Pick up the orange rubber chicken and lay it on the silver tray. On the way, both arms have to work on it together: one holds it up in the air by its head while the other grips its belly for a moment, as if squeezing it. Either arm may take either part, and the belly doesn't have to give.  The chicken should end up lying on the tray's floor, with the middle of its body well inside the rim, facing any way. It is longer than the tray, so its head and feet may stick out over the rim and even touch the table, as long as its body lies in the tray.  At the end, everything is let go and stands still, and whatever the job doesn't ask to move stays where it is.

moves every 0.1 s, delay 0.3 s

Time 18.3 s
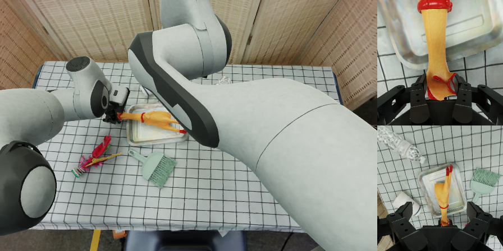C566 R489645347490599503479500402085e542563236 L426712354507600498481499402041e424579261

hold
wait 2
L500500500500500500531
L500499500500500500531
L500498500500500500531
L500498500500500500524
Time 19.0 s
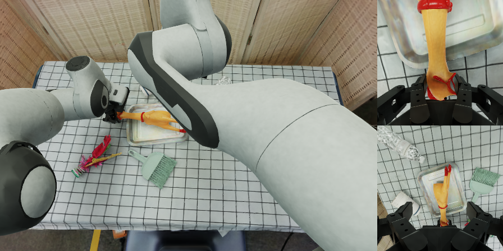C566 R489645347489599502479500402085e542563236 L426712354507600498481500402041e424579261

L500489499500500500516
L500480499500500500507
L498466499
L496461499
L491457499
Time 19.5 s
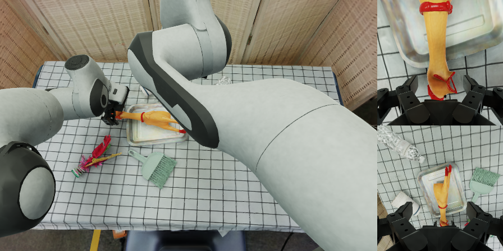C566 R489645347489599502479500402085e542563236 L426709354507600499481500402072e424578259

L488456500
L488462501
L489469502
L495487501
L499497499
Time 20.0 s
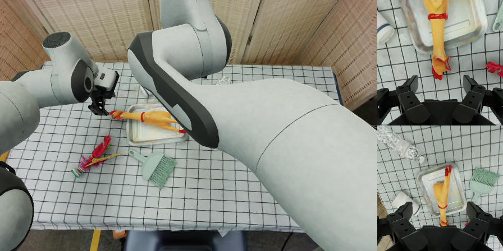C566 R489645347489599502479500402085e542563236 L422687355507600499482500402072e423569251

L502503498
hold
hold
hold
hold
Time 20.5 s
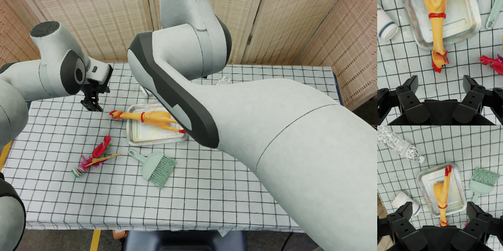C566 R489645347489599502479500402085e542563236 L420682355507600498481500402072e423567249

hold
hold
hold
hold
hold
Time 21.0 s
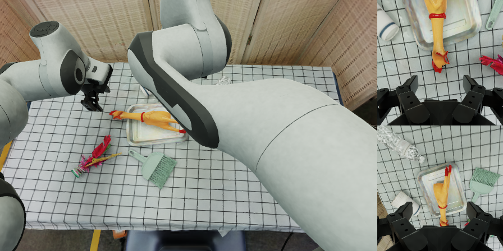C566 R489645347489599502479500402085e542563236 L420682355507600499481500402072e423567249

hold
hold
hold
hold
hold
